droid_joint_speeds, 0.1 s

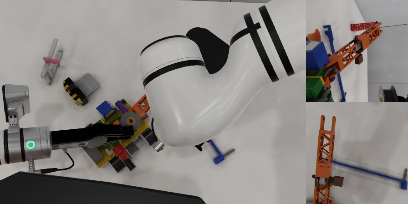R joints 98 80 16 107 87 -69 -31, 268 -101 179, 17 -13 -98, -69 -72 -2, 27. L joints -24 -85 -29 -73 9 -44 48, 277 10 163, 16 -94 -30, -1 -31 95, 17. Camera 97 -34 756, 38 -2 -93, -4 -100 0

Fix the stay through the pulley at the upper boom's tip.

[0.11, 1.06, -0.60, -0.26, -0.41, -0.36, 1.52, 0.60, 0.00, 0.00, 0.00, 0.00, 0.00, 0.00, 0.00, 0.90]
